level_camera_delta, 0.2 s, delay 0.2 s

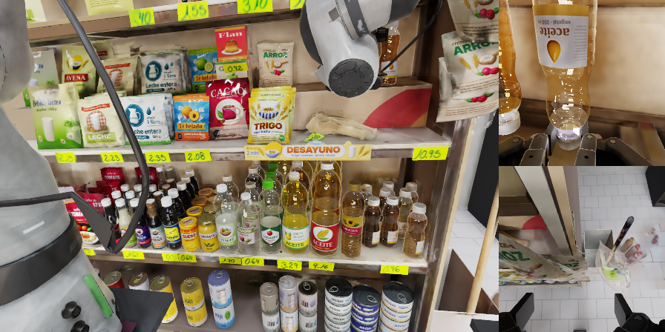R 451 -59 482, 9 88 46, 98 1 -21, 88. L 278 -34 782, 33 -24 91, -94 0 35, 29. Camera 556, -3 37 93, 100 8 0

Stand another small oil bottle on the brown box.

L505503503502503499471
